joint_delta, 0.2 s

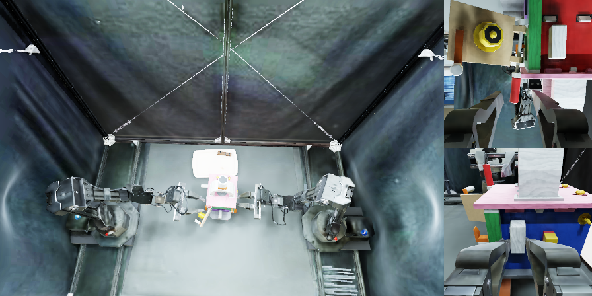R joints -24 15 62 -21 -69 5, 96 -67 105, 7 98 -17, 100 -7 0, 18. L joints 21 -9 62 33 -49 -18, 55 78 177, -7 -98 -18, 100 -7 1, 33. Camera -212 12 1254, 44 -1 -90, 2 -100 2

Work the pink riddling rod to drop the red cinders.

R500500500500500500482 L485496501479506507501
